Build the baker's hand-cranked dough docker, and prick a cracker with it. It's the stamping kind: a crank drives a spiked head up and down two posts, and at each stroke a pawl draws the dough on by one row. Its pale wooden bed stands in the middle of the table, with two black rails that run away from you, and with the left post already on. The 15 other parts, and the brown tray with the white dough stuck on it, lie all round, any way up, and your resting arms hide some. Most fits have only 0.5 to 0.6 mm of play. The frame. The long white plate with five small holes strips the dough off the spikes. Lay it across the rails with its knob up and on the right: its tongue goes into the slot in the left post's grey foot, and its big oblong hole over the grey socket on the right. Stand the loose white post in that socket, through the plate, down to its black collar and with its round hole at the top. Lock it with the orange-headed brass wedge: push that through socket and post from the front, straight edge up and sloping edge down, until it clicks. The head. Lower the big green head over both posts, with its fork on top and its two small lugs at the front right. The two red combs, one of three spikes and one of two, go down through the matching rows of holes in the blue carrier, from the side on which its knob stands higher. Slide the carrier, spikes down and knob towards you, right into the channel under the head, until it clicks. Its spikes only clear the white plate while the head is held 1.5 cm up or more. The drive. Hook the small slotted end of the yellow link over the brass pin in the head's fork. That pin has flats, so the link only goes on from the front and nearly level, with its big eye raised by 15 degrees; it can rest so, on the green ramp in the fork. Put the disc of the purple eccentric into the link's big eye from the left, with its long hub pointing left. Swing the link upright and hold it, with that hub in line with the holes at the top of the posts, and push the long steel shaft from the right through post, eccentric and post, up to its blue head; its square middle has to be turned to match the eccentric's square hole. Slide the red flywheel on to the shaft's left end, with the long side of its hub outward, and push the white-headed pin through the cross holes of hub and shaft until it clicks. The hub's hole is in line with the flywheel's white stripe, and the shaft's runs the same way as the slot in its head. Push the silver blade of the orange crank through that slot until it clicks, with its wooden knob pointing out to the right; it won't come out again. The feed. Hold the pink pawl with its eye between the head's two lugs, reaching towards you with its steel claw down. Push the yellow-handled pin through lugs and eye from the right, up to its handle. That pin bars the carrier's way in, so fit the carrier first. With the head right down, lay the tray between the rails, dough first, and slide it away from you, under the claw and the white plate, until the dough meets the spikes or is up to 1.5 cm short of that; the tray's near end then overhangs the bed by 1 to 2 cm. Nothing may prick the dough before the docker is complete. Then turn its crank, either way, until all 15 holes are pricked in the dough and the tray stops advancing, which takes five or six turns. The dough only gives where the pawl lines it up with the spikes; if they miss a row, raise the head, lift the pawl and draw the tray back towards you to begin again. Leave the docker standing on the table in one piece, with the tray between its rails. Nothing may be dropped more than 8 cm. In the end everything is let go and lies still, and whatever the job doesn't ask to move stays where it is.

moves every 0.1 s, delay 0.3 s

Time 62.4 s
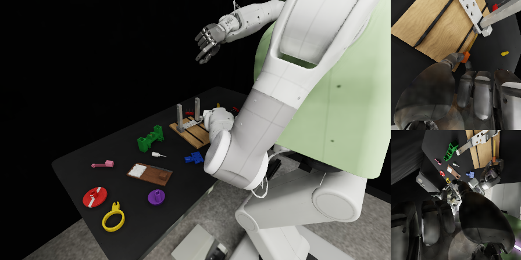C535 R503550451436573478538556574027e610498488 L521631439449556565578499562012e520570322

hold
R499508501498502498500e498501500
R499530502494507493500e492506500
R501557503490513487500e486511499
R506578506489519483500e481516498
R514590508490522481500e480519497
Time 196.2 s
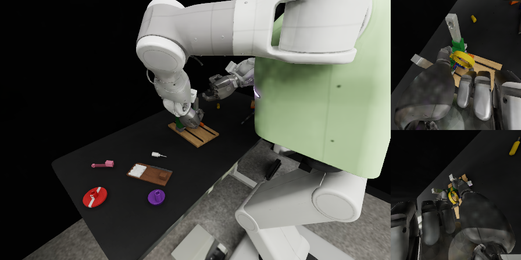C535 R513588454429532563565493576028e635562463 L497613444536530588541580456074e483515357

L496494488e498488495
L495493489
L495494488
L498496492
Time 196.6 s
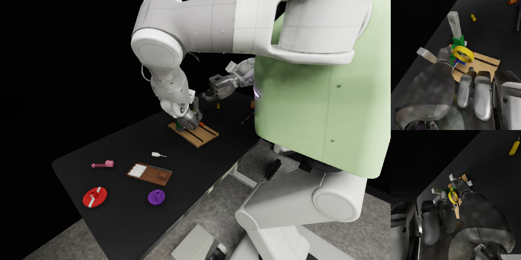C535 R513588454429532563565493576028e635562463 L495612439536530588542580456074e482512355

L493484481
L487471467
L482467463
L483467462
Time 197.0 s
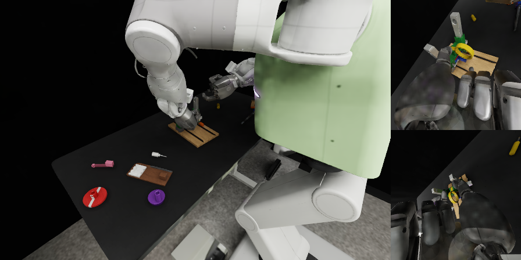C535 R513588454429532563565493576028e635562463 L493609434536530588541580456074e481508350

L486473470e503473472
L489479478e504478482
L495488490
L499497498
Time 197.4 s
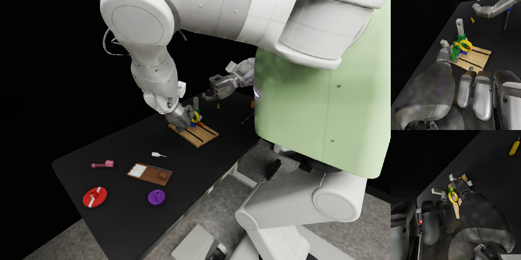C535 R513588454429532563565493576028e635562463 L487596419537530588541580456075e480497334

hold
hold
hold
hold
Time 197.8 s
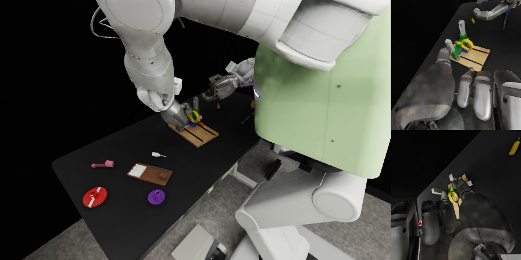C535 R513588454429532563565493576028e635562463 L485591415536530588541580456075e481492331

hold
L502506495497502502500e500499503
L505521481491506506500e500498509
L506538464483512511500e500498516
L504548447477517516500e501497522
L497548433474521520500e502496527
L487541426473525522500e504495530
L477529426474528523500e505496531
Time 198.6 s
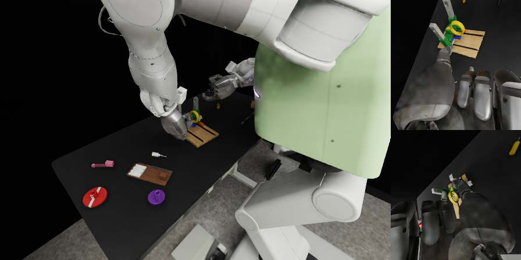C535 R513588454429532563565493576028e635562463 L487604402543551575524573436075e481491336

L469517432477529523500e506496530
L465506444480528521500e507497528
L467498457484524517500e507497524
L474494472489519512500e506498518
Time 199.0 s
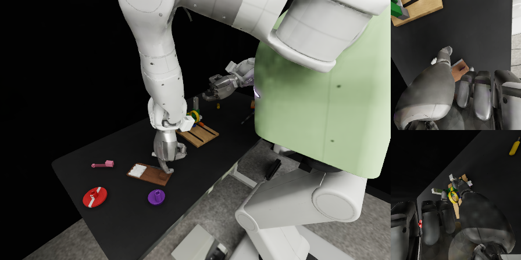C535 R513588454429532563565493576028e635562463 L480620370539587529472541413075e483490348

L484495486493511507500e504499511
L494498496498504503500e501500504
hold
hold
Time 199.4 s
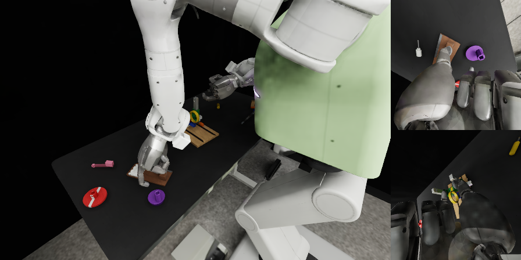C535 R513588454429532563565493576028e635562463 L467619353522597499438513422075e485489357

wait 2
L501502488496506501500e502504508
L503505467488516502500e506510522
L503504466487518502500e507512523
L502501486494509501500e504506511
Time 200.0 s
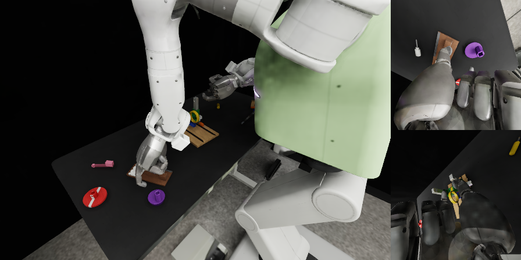C535 R513588454429532563565493576028e635562463 L466619351520598496435510425075e486489359

hold
hold
hold
hold
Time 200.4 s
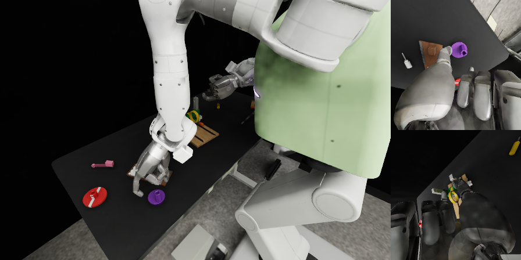C535 R513588454429532563565493576028e635562463 L467620342516597480423500437075e487492365

L501505499501499500461
L501511499501499500461
L501513498500499500488
L502512498e501513506
L502513498e502513508
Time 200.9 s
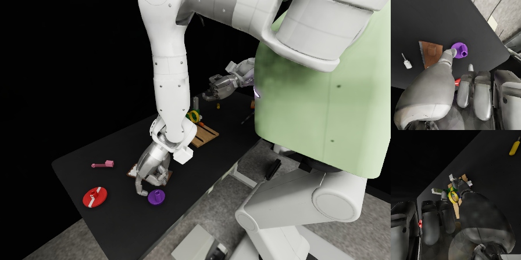C535 R513588454429532563565493576028e635562463 L467622342516597481423500436043e487494365

L502514499
L502509499
L501506499
L501507499
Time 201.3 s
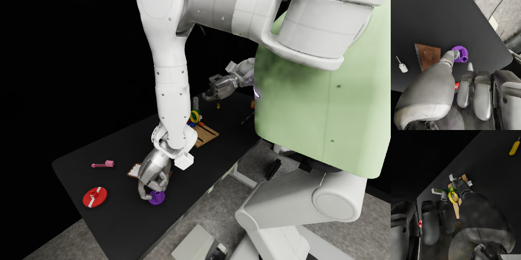C535 R513588454429532563565493576028e635562463 L468627341516597481423500436035e487499366

L501506499
L500504499
L499503500501500500489e503503507
L499502501501500500489e504503508
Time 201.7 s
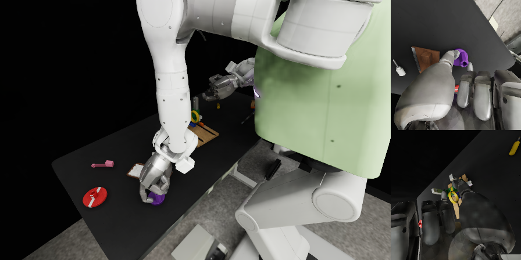C535 R513588454429532563565493576028e635562463 L469630341516597481423500436035e486502367

L499502502500500500486
L499502501500500500490
L500501500500500499482
L501501500500500499485
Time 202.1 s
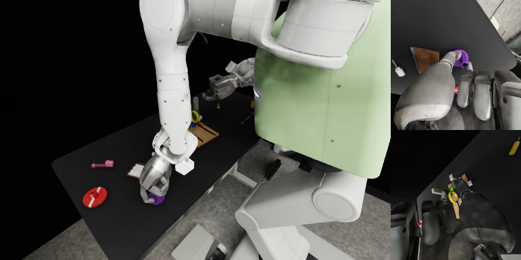C535 R513588454429532563565493576028e635562463 L468632341516597482423500436023e487504368

L501501500500500500485
L500501500500500500485
hold
hold
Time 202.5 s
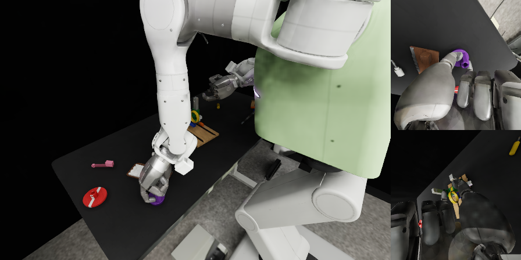C535 R513588454429532563565493576028e635562463 L468632341516597481424500435018e487504368

hold
L501493500
L501486500
L499478501
L499472501
L499476501
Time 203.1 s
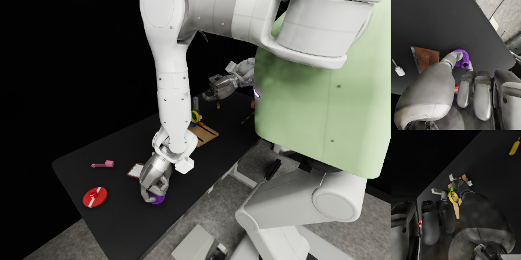C535 R513588454429532563565493576028e635562463 L468630341516597481424500435018e488502368

L499482501
L499491500e505491505
L499498500e503498505
hold
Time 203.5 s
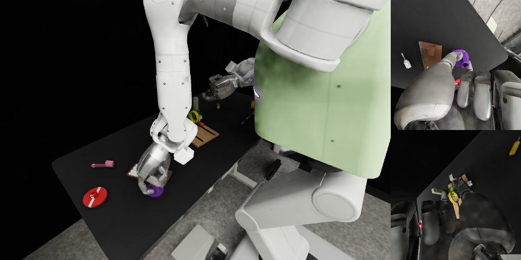C535 R513588454429532563565493576028e635562463 L468620341516597481424500435018e489493369

hold
hold
L497501500500499500490e500501500
L487505502500496500490e499506500
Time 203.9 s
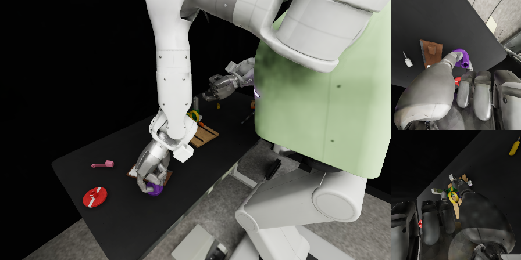C535 R513588454429532563565493576028e635562463 L468618341516597481424500435018e490491370

L475510504499492501490e497512501
L467512505499490501490e497517501
L465513508500489500490e497519500
L466511509500490499490e497520500
L471509510500491499490e498518500
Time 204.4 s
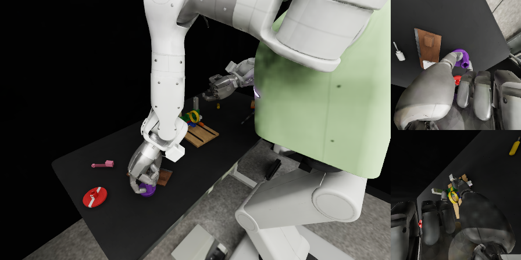C535 R513588454429532563565493576028e635562463 L460621342517597482429499429018e489495370

L478506509500493499490e498514499
L488504505501497499490e499508499
L496502502e500503500
hold
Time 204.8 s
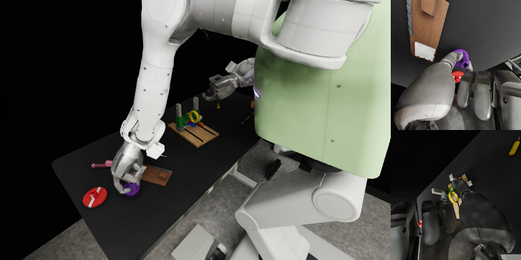C535 R513588454429532563565493576028e635562463 L446625346520597485440500420018e488502370

hold
hold
hold
L500501500
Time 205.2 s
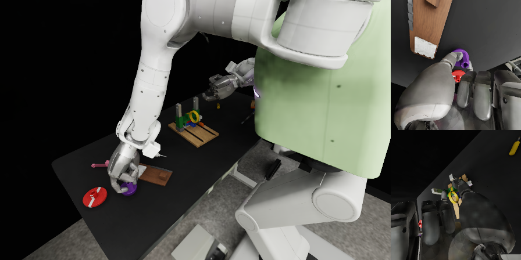C535 R513588454429532563565493576028e635562463 L444626347521597486442501419018e488504370

L500502500
L500503500
L501504500e505506509
L501503500e506506511
L500502501
L500503500
L500503500
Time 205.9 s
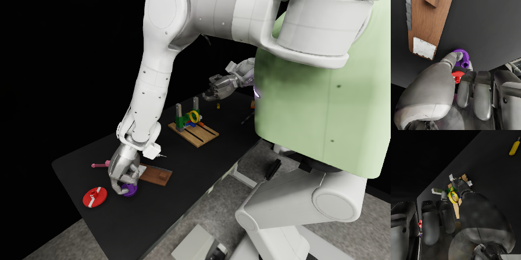C535 R513588454429532563565493576028e635562463 L444627347521597486442501418018e489506371

L500503500
L500502500
L500503500e504505506
L500503500e504506506
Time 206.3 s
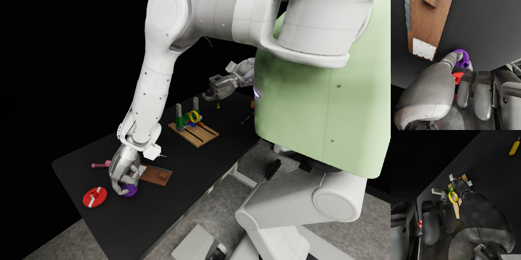C535 R513588454429532563565493576028e635562463 L444628347521597486442501419018e489507372

L500503500
L499503500
L500503500
L501503499
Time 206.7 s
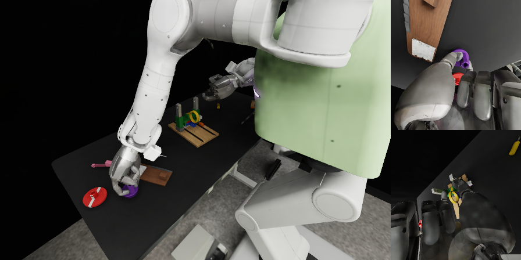C535 R513588454429532563565493576028e635562463 L444630347521597486442501419018e490509374

L500503499
L500503500
L500503500
L500502500
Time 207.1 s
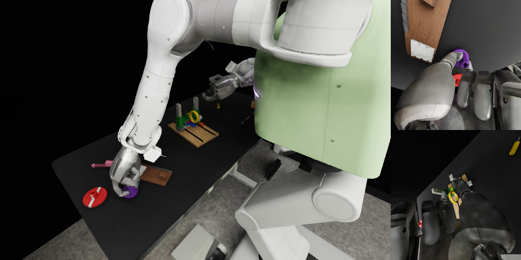C535 R513588454429532563565493576028e635562463 L444631347521597486442501419018e490510374

hold
hold
hold
L500499500
